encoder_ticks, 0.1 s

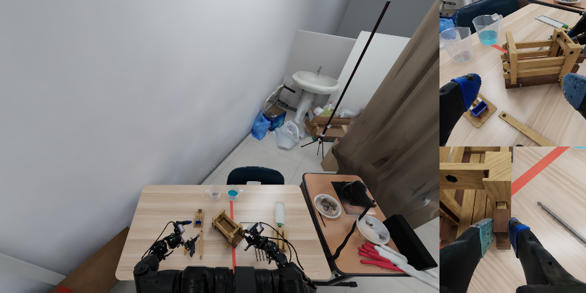R joints 7 33 -39 78 24 17 -5, 309 -64 81, 59 61 -53, 72 -69 1, 13. L joints -17 -71 59 70 -34 -35 -51, 283 218 187, 60 -78 -20, -79 -61 -1, 79. Camera -109 75 1221, 70 2 -71, 3 -100 1
2132,2425,1604,2936,2319,2240,1989,13,1858,1239,2724,2843,1659,1651,1470,79

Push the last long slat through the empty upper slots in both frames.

2147,2409,1599,2925,2314,2238,1982,0,1858,1239,2724,2843,1659,1651,1470,80
